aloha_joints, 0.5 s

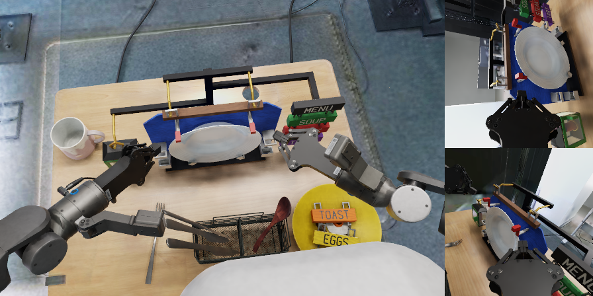R joints 12 77 -59 -125 34 -15 -11, 361 -101 249, 68 71 -17, 73 -63 26, 0. L joints -67 89 107 -130 13 -2 8, 363 134 255, 64 -69 -35, -41 8 -91, 0. Camera 96 43 912, 36 -5 -93, -13 -99 0
[-1.169, 1.561, 1.863, -2.275, 0.235, -0.026, 0.142, 0.00, 0.212, 1.351, -1.026, -2.187, 0.593, -0.263, -0.190, 0.00]

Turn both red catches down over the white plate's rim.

[-1.168, 1.458, 1.863, -2.235, 0.208, 0.033, 0.151, 0.00, 0.250, 1.254, -1.020, -2.154, 0.587, -0.186, -0.172, 0.00]
